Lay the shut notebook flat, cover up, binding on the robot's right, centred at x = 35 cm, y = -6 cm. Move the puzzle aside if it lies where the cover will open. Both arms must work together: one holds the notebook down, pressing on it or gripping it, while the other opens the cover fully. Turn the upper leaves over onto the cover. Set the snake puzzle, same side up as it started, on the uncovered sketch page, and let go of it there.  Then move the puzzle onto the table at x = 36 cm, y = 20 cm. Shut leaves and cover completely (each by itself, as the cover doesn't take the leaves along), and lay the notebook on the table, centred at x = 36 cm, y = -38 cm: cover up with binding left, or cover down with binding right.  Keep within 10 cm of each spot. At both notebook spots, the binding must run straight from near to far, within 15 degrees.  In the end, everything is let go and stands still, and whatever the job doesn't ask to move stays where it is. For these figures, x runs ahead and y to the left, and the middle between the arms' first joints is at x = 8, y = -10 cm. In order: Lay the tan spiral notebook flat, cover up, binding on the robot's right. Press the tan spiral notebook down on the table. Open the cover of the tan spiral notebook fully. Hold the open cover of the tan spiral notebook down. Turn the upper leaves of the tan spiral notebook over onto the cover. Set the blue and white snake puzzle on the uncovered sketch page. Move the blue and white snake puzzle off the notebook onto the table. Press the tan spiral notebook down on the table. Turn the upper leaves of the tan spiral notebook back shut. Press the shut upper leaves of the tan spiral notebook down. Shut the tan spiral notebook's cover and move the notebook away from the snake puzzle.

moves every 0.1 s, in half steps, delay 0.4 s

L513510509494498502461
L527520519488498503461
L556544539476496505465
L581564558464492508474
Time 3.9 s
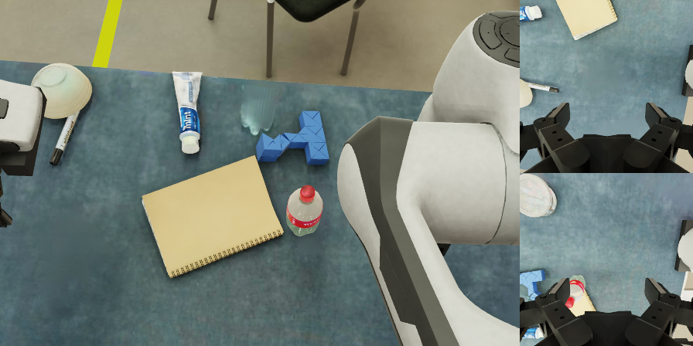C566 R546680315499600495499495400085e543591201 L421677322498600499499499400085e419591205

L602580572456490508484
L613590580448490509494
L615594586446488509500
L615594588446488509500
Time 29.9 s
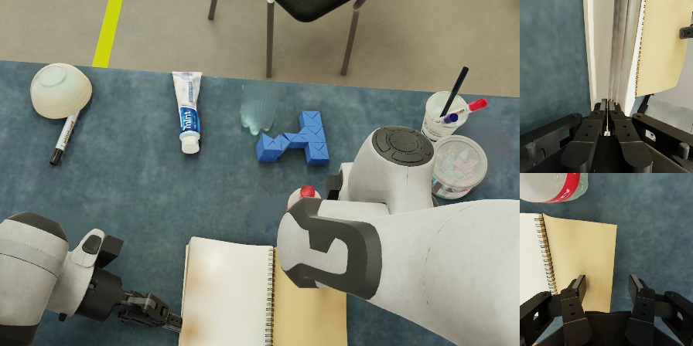C566 R531736308493598481600507499050e544584247 L467748293585547477548412498001e415600289

R498536502497506490500 L500524506
R496536504499506490500 L500524506
R496528504500506492500 L500524506
R494520502500506494500 L500524506
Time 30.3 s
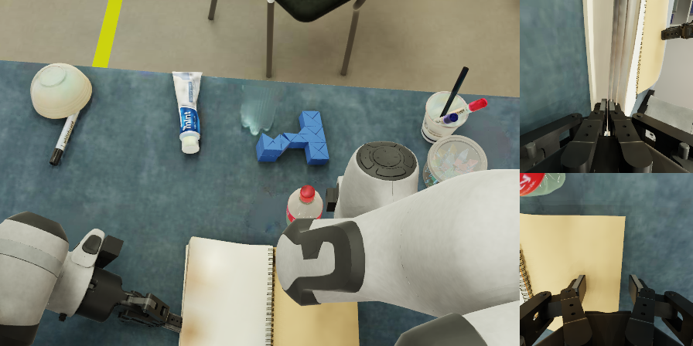C566 R533744307499598480600501500050e541586256 L467748293585547477548412498001e415600289

R494514502 L500524506
R494508502 L500524506
R494488502 L500506506
R494470500 L500488506
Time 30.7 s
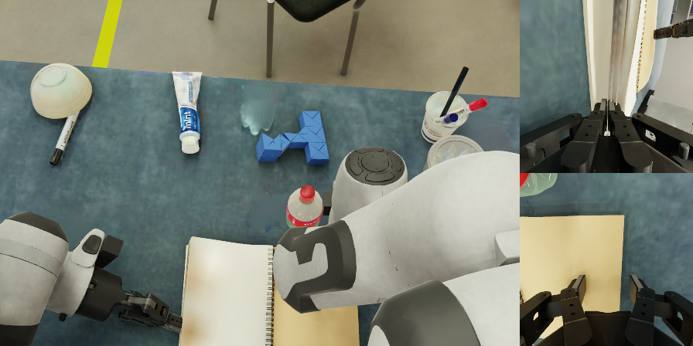C566 R533747307502598480600497499050e540587260 L467748293585547477548412498001e415600289

R492464500 L486478507499500514499
R490458497 L472468506499500526499
R490458495 L458460508500500540499
R490460493 L451452511503502548499
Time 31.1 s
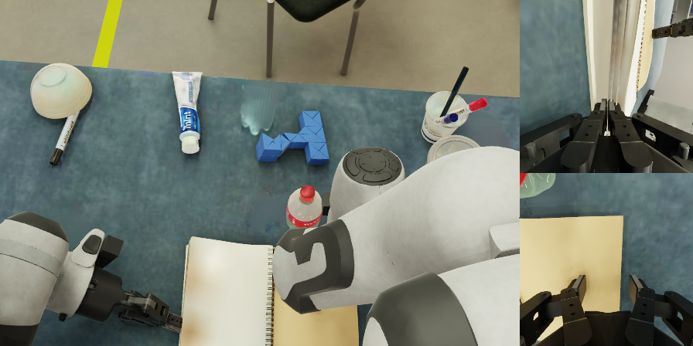C566 R533747308503598480600497499050e540587260 L467748293585547477548412498001e416600288

R488468493497504512460 L460452508508518540499
R486476493497504524460 L472458508514532531499
R484482493498504538460 L482472507517542525499
R486486493497502548463 L488484509517546521499
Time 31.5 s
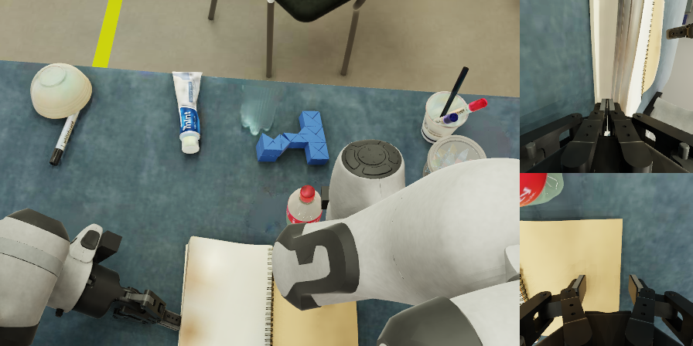C566 R532743309503598481600497499050e541586257 L463746294578558477559420498001e418595281

R482492495497502550472 L495492512517548519499
R476494501499500552481 L497496520517548519499
R470502510501500548490 L497498526517548519499
R469510514499500546500 L500498530517548519499
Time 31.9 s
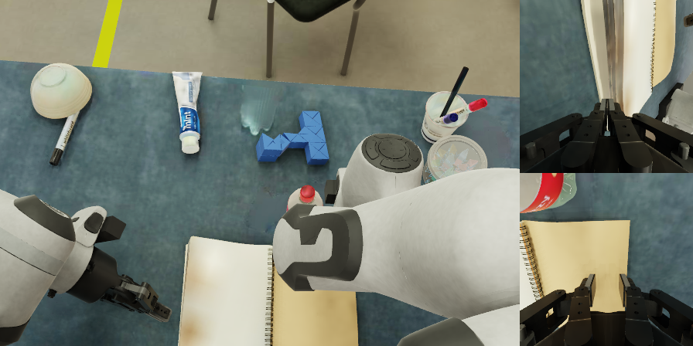C566 R530741309489597480599511498019e542586254 L460742296565570471567429480001e422590270

R471518516498500542500 L500496530517548519499
R473524516496500542500 L500498530519548519499
R481530515498500534499 L500498530519548519499
R487534513497502524499 L500498530519548519499
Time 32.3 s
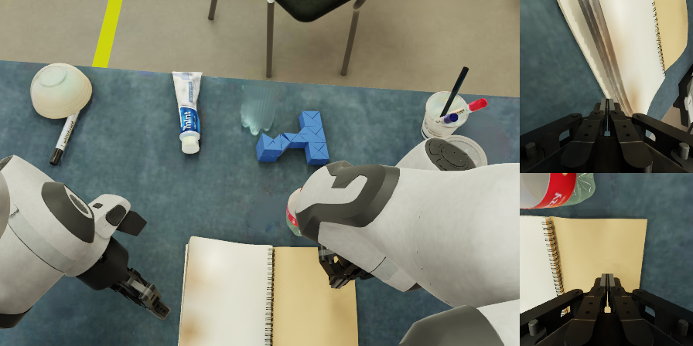C566 R527740309466592482594535498001e543586256 L460743298552577463564436457001e424589268

R493528510497502516499 L500498532519546519499
R492518508497502510499 L500498532519546519499
R492510506496502508499 L500500532521546519499
R492502506498504508499 L500500532521546519499
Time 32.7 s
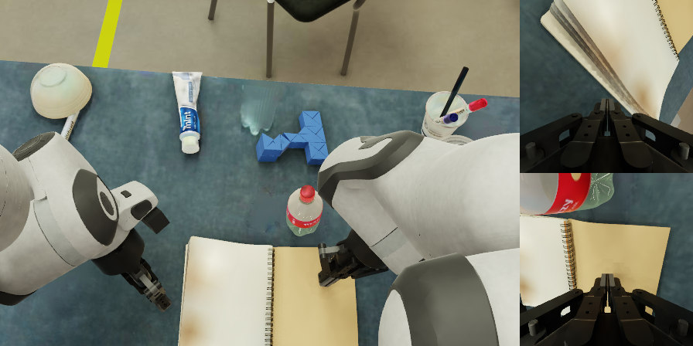C566 R524743311452586481587549499001e542588263 L460743301536584460554446436001e426589268

R492500504498504508499 L500500534521546519499
R492500502498504508499 L500500534521546519499
R492500502498504508499 L500500536521546517499
R492500502498504508499 L502500536521546517499
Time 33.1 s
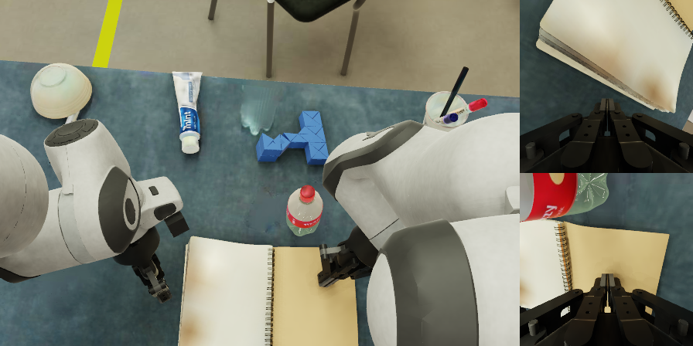C566 R524746311451585480587550499001e541590268 L459744305520590462540457419001e428589267

R492500502498504506499 L502502534521546517499
R492500502498504506499 L502504534521544517499
R492500502498504506499 L504508530517536515499
R492500502498504506499 L503512526515526511499
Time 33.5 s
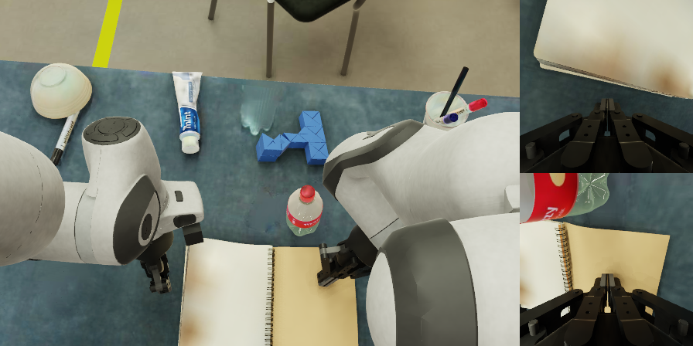C566 R524745311451585480586550499001e541590268 L459744308504595468520468407001e430589267

R492500502498504506499 L503516522510514507499
R492500502498504506499 L503520520506504506499
R494500502498502506499 L501520518504500504499
L501522516
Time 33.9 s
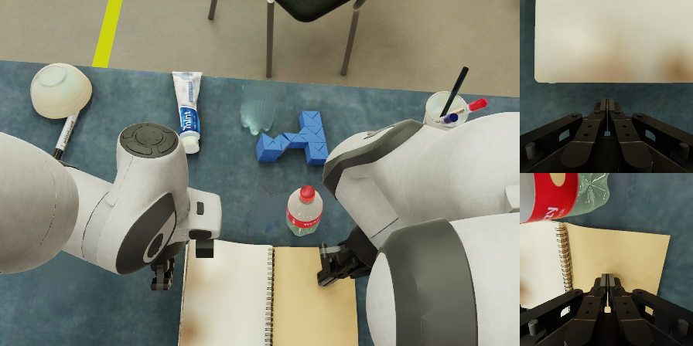C566 R524745311451585480586550499001e541590268 L460745311492597476501476403001e431589267

L503522518
L503520516
L503514516
L503510516504498504499
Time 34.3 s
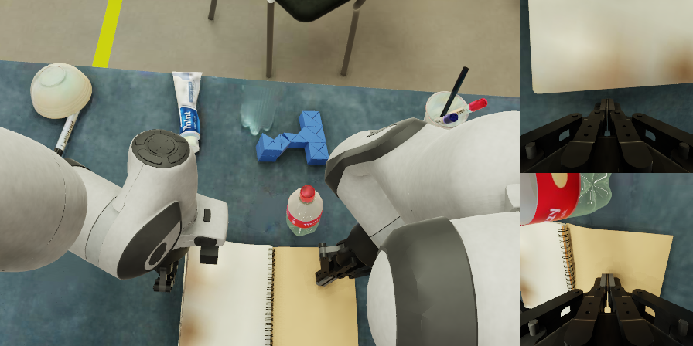C566 R523745312448583481585552498001e542590268 L460747311491597478498478403001e432590269

L501506518504498504499
L501502518504498504499
L501502518504498504499
L501502516504498504499
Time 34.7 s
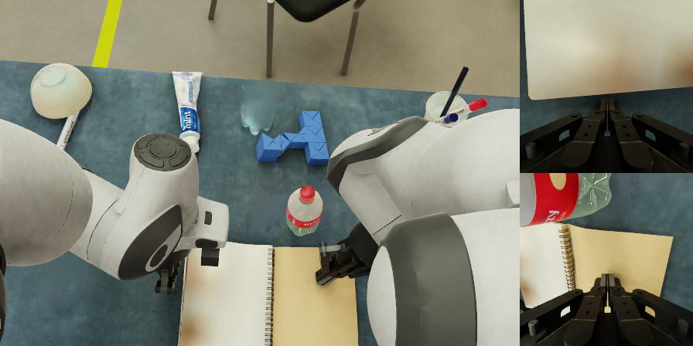C566 R523745312448583480585553498001e542591269 L461749311491597478498478403001e433591271

L499502516504498504499
L499502514504496504499
L499502514504496504499
L499502514
L501502514
L501502514
L501502514
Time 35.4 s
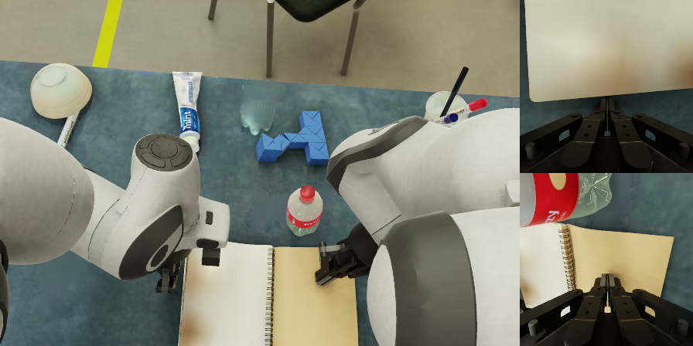C566 R523745312448583480585553498001e542591269 L461749311491597478498478402001e433591271

L501502512
L501502512
L501502510
L501502510
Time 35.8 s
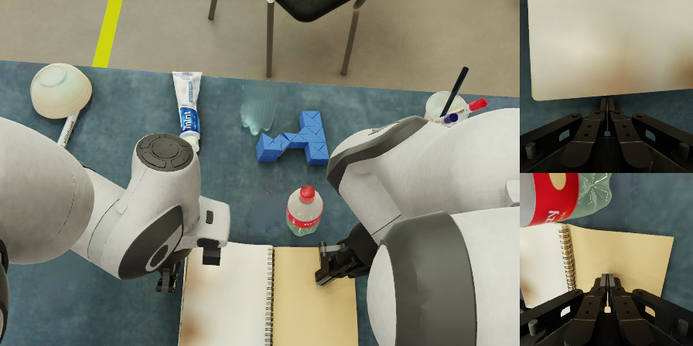C566 R523745312448583480585553498001e542591269 L461749312490597479499479402002e433591271

L501502510
L501502510
L501502510
L500502508
L500502506
L500502504
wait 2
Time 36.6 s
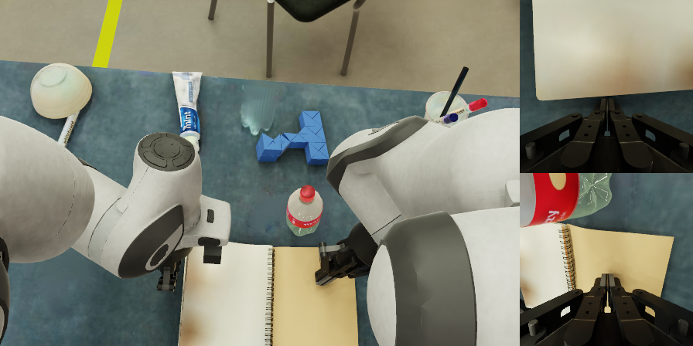C566 R523745312448583480585553498001e542591269 L461749313490597480500479402002e433591272

hold
hold
R500506500 L504500500
R500514500 L510500501
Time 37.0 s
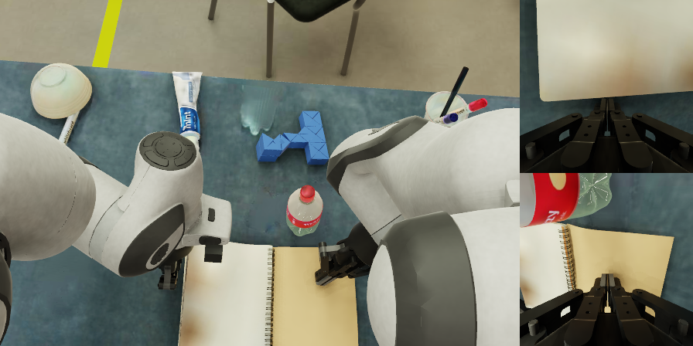C566 R523745312448583480585553498001e542591269 L461750313489597480500480402002e433592272

R500520500 L518500501
R502526500 L522500499
R504528500 L524500499
R504530502 L524500497498502500499
R504530502 L518500497
R504530502 L516500497
R504530502 L518490497498502496499
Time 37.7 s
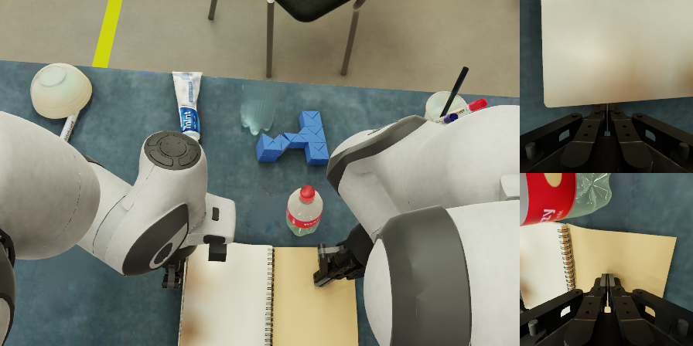C566 R522747311447582481584554498001e541591270 L463750314489597480500480402002e434592273

R504530502 L520478495498502492499
R504530502498500494499 L522466495497502486499
R504530502498500494499 L524452495497502478499
R504530502498500494499 L528440494498502468499
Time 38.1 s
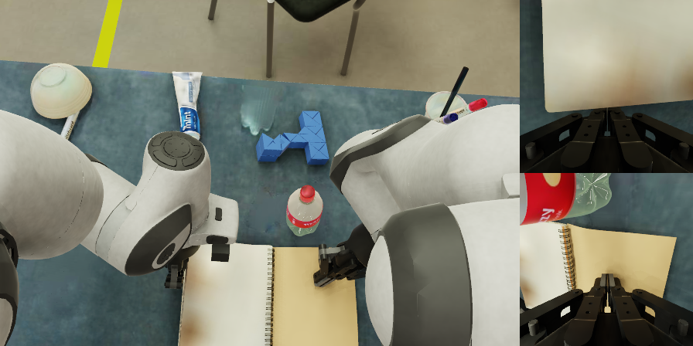C566 R522747311446582481583555498001e542591270 L463750314489597480500480402002e434592273

R504530502498500494499 L532430494502502462499
R504530502498498494499 L538422494503502454499
R504530502498498494499 L544416492505502450499
R504530502498498494499 L556410491505504448499
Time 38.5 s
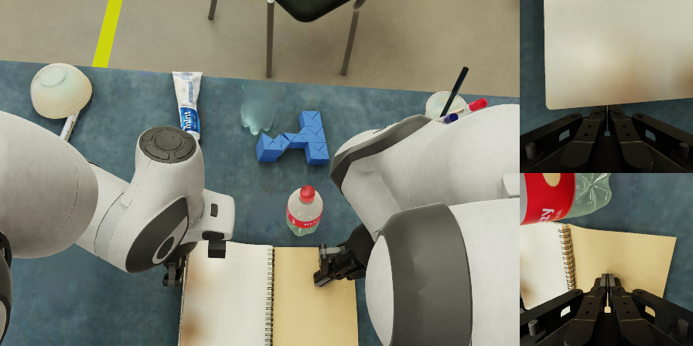C566 R522747311445582481583555498001e542591270 L463748314496597477499477403002e432591271

R502530500498498494499 L564408490505504450499
R502530500498498494499 L557426489506504464499
R502530500498498494499 L559434487505504474499
R502530500498498494499 L553444483503504482499
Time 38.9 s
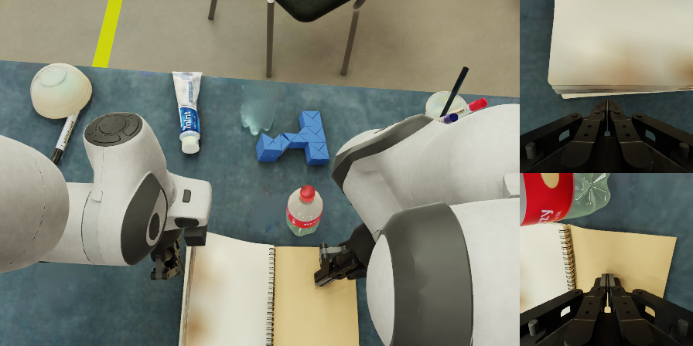C566 R523747312445582482583555497001e542591270 L465740314518596477495477403002e429588263

R502530500498498494499 L543450486501504484499
R502530500498498494499 L533454488501504486499
R502530500498498494499 L523462489501502488499
R502530500498498494499 L519466489501502490499
